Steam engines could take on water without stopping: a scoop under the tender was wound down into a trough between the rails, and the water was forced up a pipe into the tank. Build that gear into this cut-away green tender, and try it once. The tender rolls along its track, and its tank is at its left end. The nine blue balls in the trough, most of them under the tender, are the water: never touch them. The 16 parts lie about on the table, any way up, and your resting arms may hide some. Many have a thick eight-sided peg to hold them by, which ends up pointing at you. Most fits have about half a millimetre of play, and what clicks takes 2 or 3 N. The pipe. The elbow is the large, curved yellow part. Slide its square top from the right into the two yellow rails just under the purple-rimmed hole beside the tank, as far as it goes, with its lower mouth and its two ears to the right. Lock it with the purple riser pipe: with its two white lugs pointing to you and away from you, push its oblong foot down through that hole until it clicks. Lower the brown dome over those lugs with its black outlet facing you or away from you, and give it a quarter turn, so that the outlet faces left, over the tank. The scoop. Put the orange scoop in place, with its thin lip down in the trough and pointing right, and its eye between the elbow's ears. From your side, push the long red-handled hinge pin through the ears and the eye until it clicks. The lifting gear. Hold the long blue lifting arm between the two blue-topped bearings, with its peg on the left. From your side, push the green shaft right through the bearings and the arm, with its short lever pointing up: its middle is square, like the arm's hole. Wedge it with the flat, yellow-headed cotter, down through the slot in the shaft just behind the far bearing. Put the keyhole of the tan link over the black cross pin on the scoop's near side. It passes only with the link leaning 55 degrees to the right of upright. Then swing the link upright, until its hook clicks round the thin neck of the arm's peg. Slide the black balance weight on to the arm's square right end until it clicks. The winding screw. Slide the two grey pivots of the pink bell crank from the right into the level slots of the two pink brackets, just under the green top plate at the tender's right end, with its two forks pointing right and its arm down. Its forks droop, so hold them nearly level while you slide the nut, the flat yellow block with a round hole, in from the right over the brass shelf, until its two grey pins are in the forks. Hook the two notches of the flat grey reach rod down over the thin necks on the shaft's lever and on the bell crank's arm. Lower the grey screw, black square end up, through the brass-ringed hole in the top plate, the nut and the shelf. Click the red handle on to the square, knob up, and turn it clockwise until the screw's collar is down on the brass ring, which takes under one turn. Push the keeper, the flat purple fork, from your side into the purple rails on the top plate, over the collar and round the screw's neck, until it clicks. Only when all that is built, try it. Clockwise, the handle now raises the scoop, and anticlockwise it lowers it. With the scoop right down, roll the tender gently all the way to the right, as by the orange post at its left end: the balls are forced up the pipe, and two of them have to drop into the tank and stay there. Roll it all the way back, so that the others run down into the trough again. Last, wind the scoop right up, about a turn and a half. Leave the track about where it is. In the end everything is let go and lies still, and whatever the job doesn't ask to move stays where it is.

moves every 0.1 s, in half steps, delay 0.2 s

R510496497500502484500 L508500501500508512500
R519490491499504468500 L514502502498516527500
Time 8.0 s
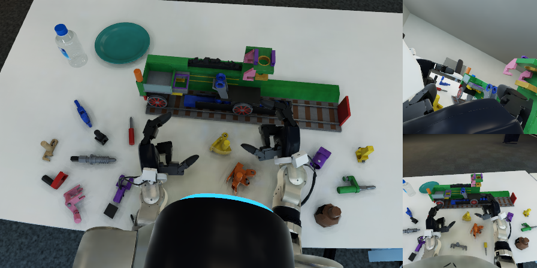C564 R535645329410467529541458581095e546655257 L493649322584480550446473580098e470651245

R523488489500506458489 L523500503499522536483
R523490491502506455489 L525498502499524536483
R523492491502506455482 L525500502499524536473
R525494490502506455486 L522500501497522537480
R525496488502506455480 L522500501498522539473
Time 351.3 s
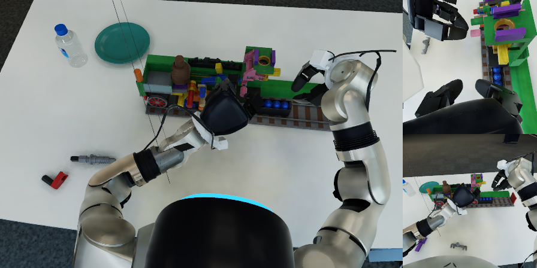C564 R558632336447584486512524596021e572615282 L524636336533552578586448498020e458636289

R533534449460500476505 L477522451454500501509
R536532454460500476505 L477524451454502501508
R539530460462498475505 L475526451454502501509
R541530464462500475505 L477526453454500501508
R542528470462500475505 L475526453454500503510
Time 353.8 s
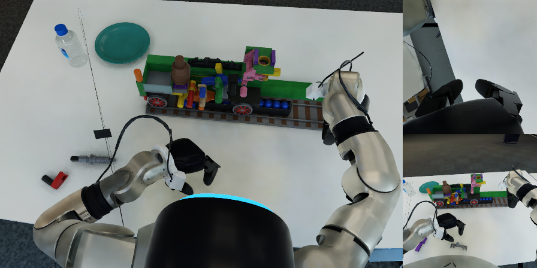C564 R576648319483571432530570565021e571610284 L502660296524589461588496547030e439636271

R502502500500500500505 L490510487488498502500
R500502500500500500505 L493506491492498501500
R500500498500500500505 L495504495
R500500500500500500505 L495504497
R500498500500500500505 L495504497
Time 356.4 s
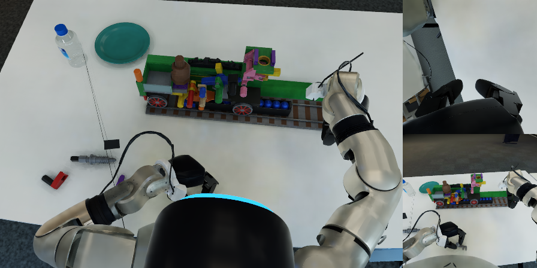C564 R576648319482571432530570565021e571609284 L502669290524586454588501548012e439638267

R500500500500500500505 L502502500502500500491
R500500500500500500505 L502502498
R500500500500500500505
R500500500500500500505
R500500500500500500505
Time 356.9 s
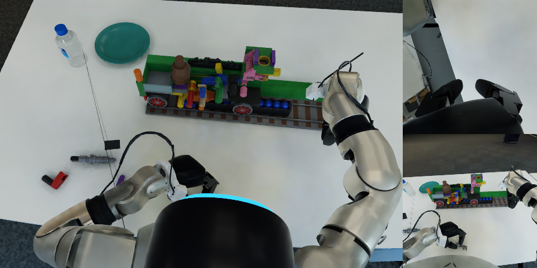C564 R576648319482571432530570565021e571609284 L503669290524586455588500547012e439638267

R500500500500500500505
R500500500500500500505 L500486500
R500500500500500500505 L500472500
R500500500500500500505 L506454515514500496491
R500500500500500500505 L513446531529498492491
R500500500500500500505 L516448542541496490491
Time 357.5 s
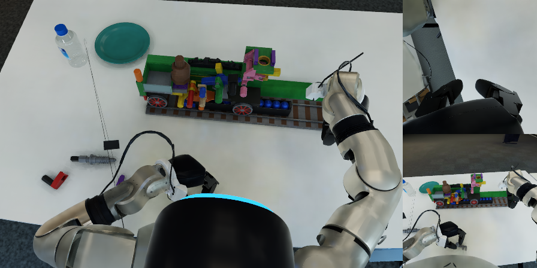C564 R576648319482571432530570565021e571609284 L503666290524587456588500548012e439638267

R500500500500500500505 L517452550547494491491
R500500500500500500505 L518454552549494489491
R500500500500500500505 L520454552549496489491
R500500500500500500505 L517454550549496489491
R500500500500500500505 L520454552549496489491
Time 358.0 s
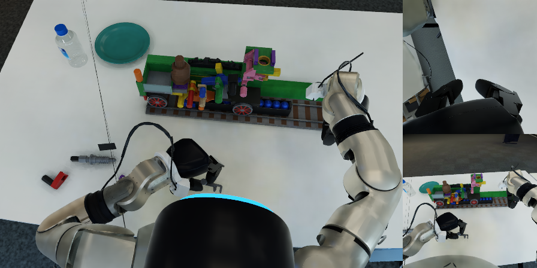C564 R576648319482571432530570565021e571609284 L506657300531594486586479547012e440638270

R500500500500500500505 L517454550549496489491
R500500500500500500505 L517454550549496491491
R500500500500500500505 L517458550547494491491
R500500500500500500505 L517458550547496491491
R500500500500500500505 L515458550547496491491
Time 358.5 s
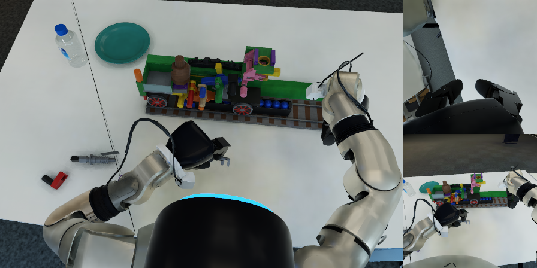C564 R576648319482571432530570565021e571609284 L510648311538590520582457538012e443638273

R500500500500500500505 L515458550547496491491
R500500500500500500505 L517456548547494491491
R500500500500500500505 L517456550549494491491
R500500500500500500505 L515456550549494491491
R500500500500500500505 L513458551547494491491
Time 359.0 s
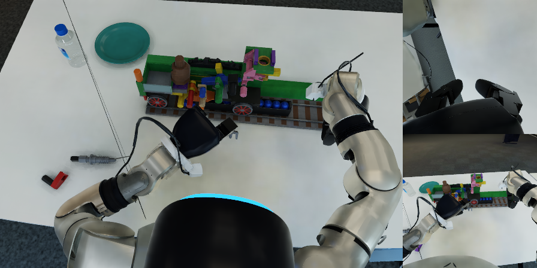C564 R576648319482571432530570565021e571609284 L514639321543575551577440523012e447639277

R500500500500500500505 L515458550547494491491
R500500500500500500505 L515456550547494491491
R500500500500500500505 L514460553545494491491
R500500500500500500505 L512464553541496492491
R500500500500500500505 L508476539527496494491
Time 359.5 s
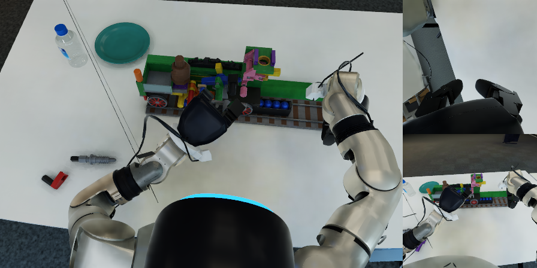C564 R576648319482571432530570565021e571609284 L518631332545549574572430503012e452640282

R500500500500500500505 L505486534516496496491
R500500500500500500505 L503490534512498496491
R500500500500500500505 L502488528508498497491
R500500500500500500505 L501492524
R500500500500500500505 L503492522
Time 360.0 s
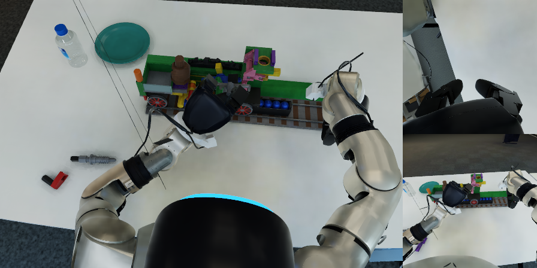C564 R576648319482571432530570565021e571609284 L519629340544538581570429494012e456639286

R500500500500500500505 L503492522
R500500500500500500505 L503492518
R500500500500500500505 L502496512
R500500500500500500505 L503500508
R500500500500500500505 L503502506
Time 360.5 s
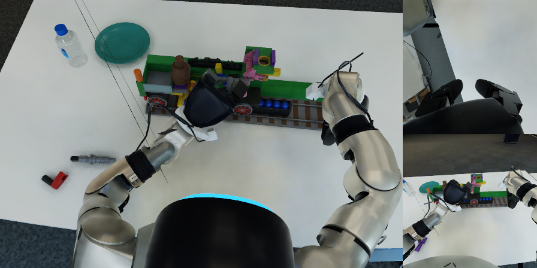C564 R576648319482571432530570565021e571609284 L520630343544538581571429495012e458638287

R500500500500500500505 L503502506
R500500500500500500505 L503500504
R500500500500500500505 L502496502
R500500500500500500505 L502494502
R500500500500500500505 L502492502
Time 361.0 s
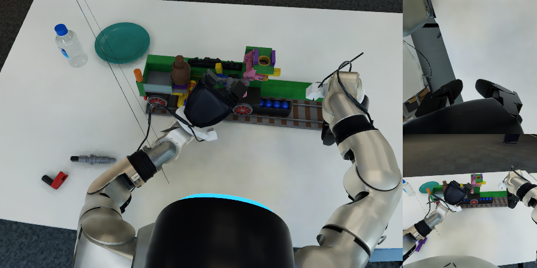C564 R576648319482571432530570565021e571609284 L520632344544537582570429494012e459638287

R500500500500500500505 L502492502
R500500500500500500505 L502492502
R500500500500500500505 L502492502
R500500500500500500505 L500492502
R500500500500500500505 L500494502
R500500500500500500505
R500500500500500500505
R500500500500500500505
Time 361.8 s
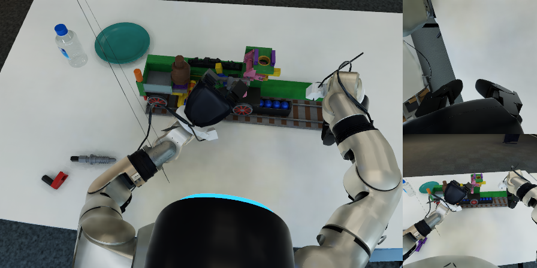C564 R576648319482571432530570565021e571609284 L520631344545537581570428494012e459638287

R500500500500500500505
R500500500500500500505 L500504500502502502491
R500500500500500500505 L498508498
R500500500500500500505 L500510498
R500500500500500500505 L500510498
R500500500500500500505 L500512500
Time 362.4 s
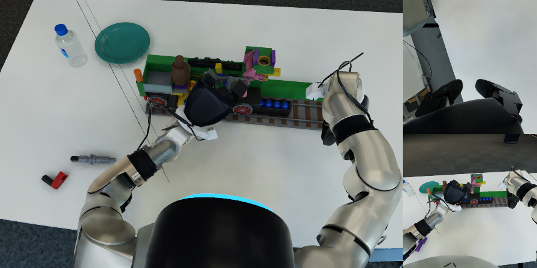C564 R576648319482571432530570565021e571609284 L520631344546535582569428492012e459638288

R500500500500500500505 L500510498
R500500500500500500505 L500508498
R500500500500500500505 L500506498
R500500500500500500505 L500506498
R500500500500500500505 L500504498
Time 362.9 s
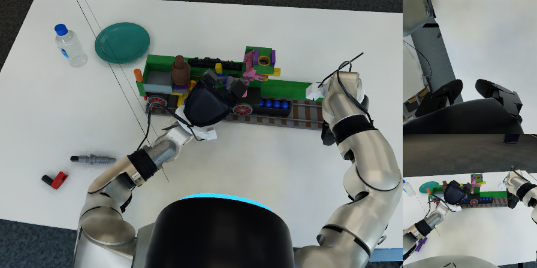C564 R576648319482571432530570565021e571609284 L520632344545536582569428493012e459638287

R500500500500500500505
R500500500500500500505
R500500500500500500505
R500500500500500500505
R500500500500500500505 L500502500501500504491
R500500500500500500505
R500500500500500500505 L500504500
R500500500500500500505 L502502500
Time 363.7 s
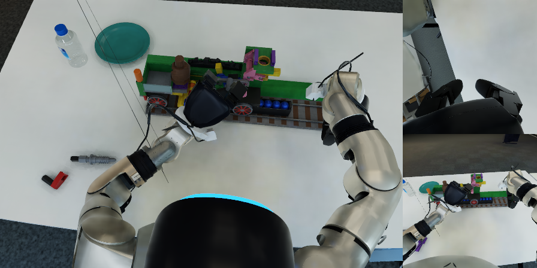C564 R576648319482571432530570565021e571609284 L520633344545537581570429493012e459638287

R500500500500500500505 L500504500
R500500500500500500505 L500506500
R500500500500500500505 L500508500
R500500500500500500505 L500508502
R500500500500500500505 L500508502
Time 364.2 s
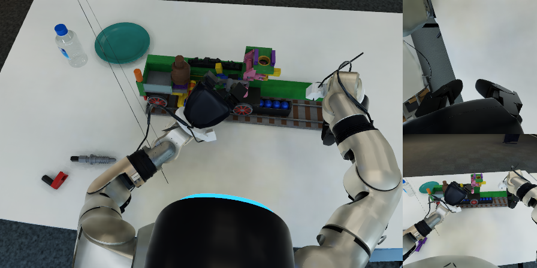C564 R576648319482571432530570565021e571609284 L520633344545536581570429492012e459638287

R500500500500500500505 L500508502
R500500500500500500505 L500508502
R500500500500500500505 L500506502
R500500500500500500505 L500506500
R500500500500500500505 L500506500
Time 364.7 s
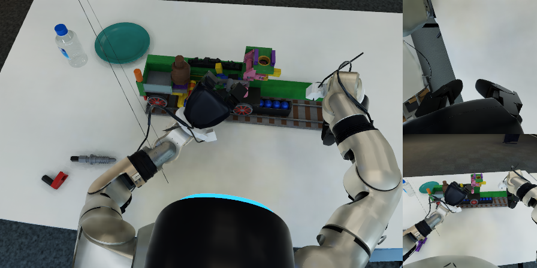C564 R576648319482571432530570565021e571609284 L520633344545536582570429492012e459638287

R500500500500500500505 L500504500
R500500500500500500505 L500504500
R500500500500500500505
R500500500500500500505 L500504502
R500500500500500500505 L501504504
L501496504
L501490504
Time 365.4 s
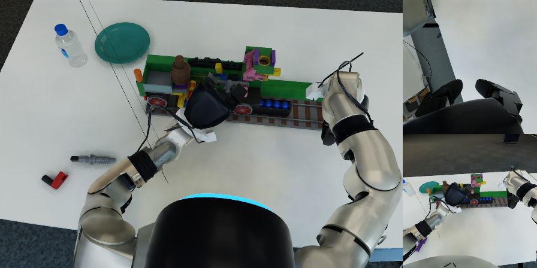C564 R576648319482571432530570565021e571609284 L520635344544539581572431494012e459639287

L502488502505500495491
L502486502505500495491
L500486500505500495491
L500486498
L499488496
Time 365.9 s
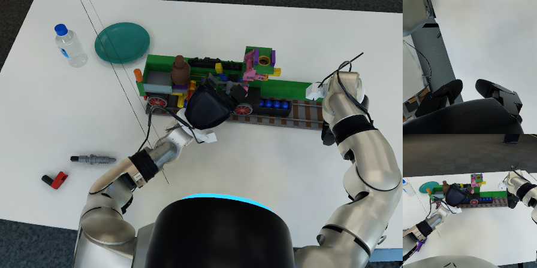C564 R576648319482571432530570565021e571609284 L520636344544538581572431494012e459639287

L499490494
L499494492
L499496492
L501496492
L503496492
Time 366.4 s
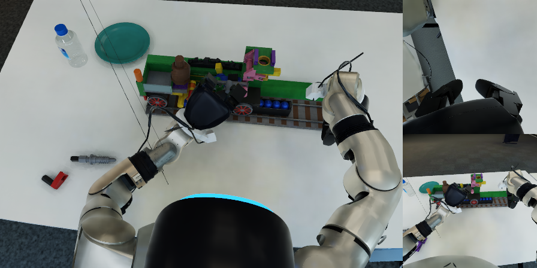C564 R576648319482571432530570565021e571609284 L519635344544537582571430494012e459639287

L503496493
L503498495
L504498497
L504498499
L504498497
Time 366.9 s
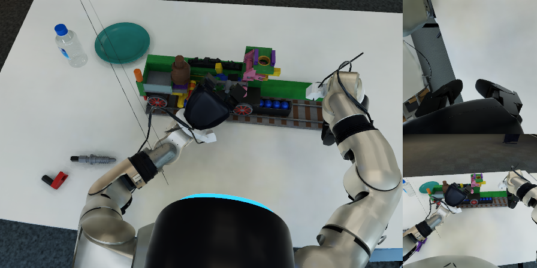C564 R576648319482571432530570565021e571609284 L519635344544537582571430494012e459639287

L504498497
L504496497
L504496497
L502496498
L502496498
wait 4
L500502500500500500491
L500506500500500502491
L500508500
L500510500
L500512500
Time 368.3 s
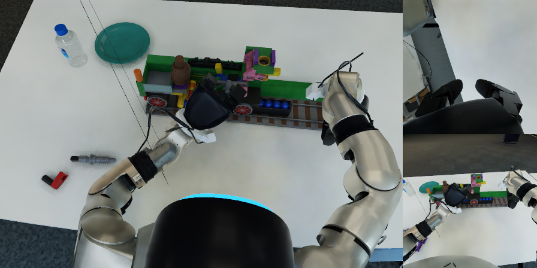C564 R576648319482571432530570565021e571609284 L519635344544536582571430493012e459639287

L500514500
L500514500
L500514500
L500512500
L500512500
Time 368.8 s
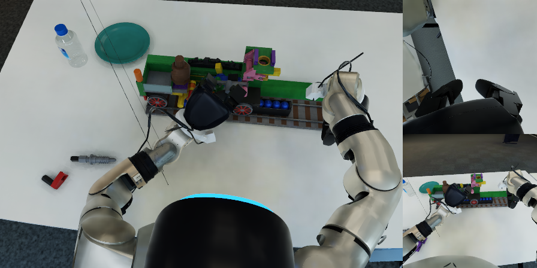C564 R576648319482571432530570565021e571609284 L519635344545535582570430491012e459639287

L500512500
L500512500
L498510500
L498506500
L500504500
L498504500
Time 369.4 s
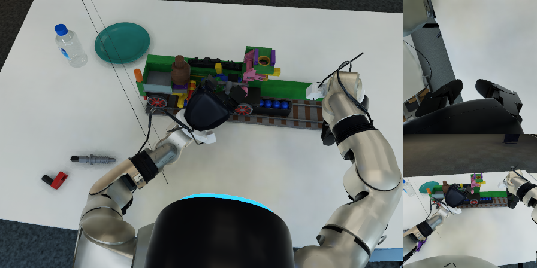C564 R576648319482571432530570565021e571609284 L520636344544536582571430492012e459639287

L498502500496502503491
L498500500496504503491
L498502500
L498506500
L498506500
L500506500
L500506500
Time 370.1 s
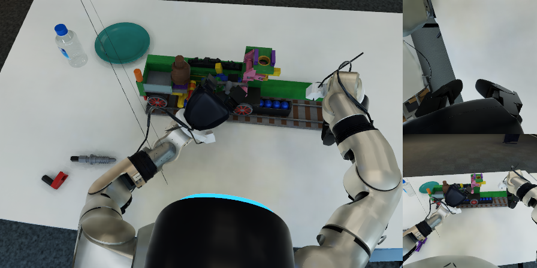C564 R576648319482571432530570565021e571609284 L520636344545536582572431491012e459639287

L498506500
L498506500
L500506500
L500506500
L498506500
L498506500
L500506500
L500504502
L501504504
L501504504496500501518
L501504504496500501518
L500502502498500500514
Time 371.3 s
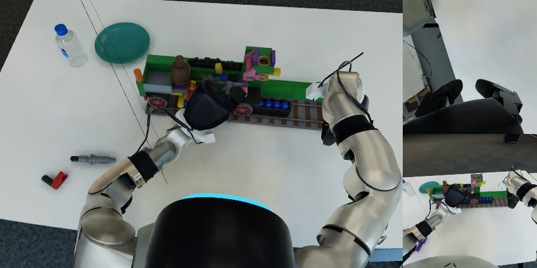C564 R576648319482571432530570565021e571609284 L520636344546536581572431490012e459639287

L495492507499498496509
L495488507501496496507
L495490507501496496506
L497490507502496498506
L497492505502498498506
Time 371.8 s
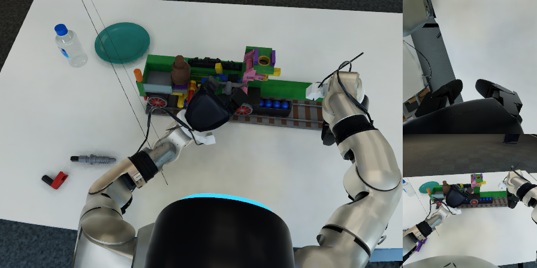C564 R576648319482571432530570565021e571609284 L520638344546539580572432492019e459639287

L490488487502498500506
L482482472502500500505
L464488459493496497505
L451494455485494494505
L440504462474488490508
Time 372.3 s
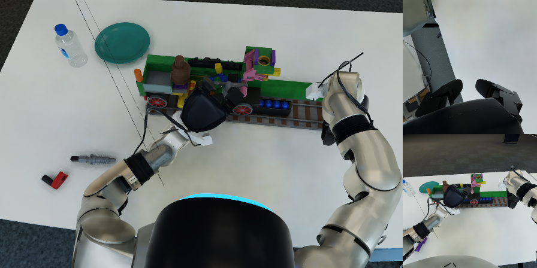C564 R576648319482571432530570565021e571609284 L516636341543540581572431495020e455639284

L435508471470486486508
L457506482478490491507
L453508483478490491509
L443516482472488490508
L453514485478490491507
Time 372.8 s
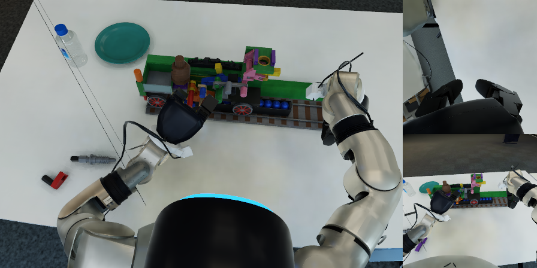C564 R576648319482571432530570565021e571609284 L503638335538552576567428516023e445639275

L453510485478488491509
L443516482472486490509
L453514485479488493508
L451512485478488491509
L441518482472486490508
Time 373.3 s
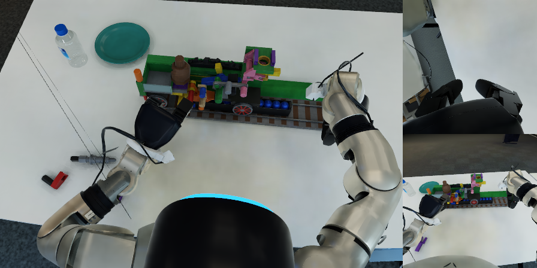C564 R576648319482571432530570565021e571609284 L490643332534565568559429538028e439637267

L451516485477490493507
L452510487478490491506
L441516484472486490506
L451516485477488493505
L452512487478488491505
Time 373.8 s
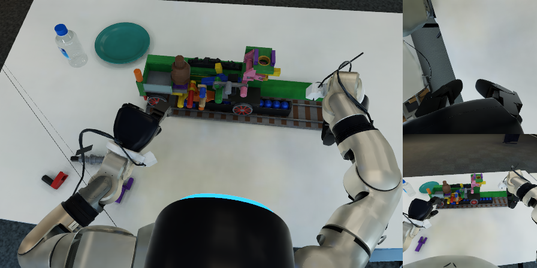C564 R576648319482571432530570565021e571609284 L478647329531575558549435558031e434633261

L441516482475488492505
L449514485479490493505
L448514487477488493505
L435520485471484492505
L446518488477488495505
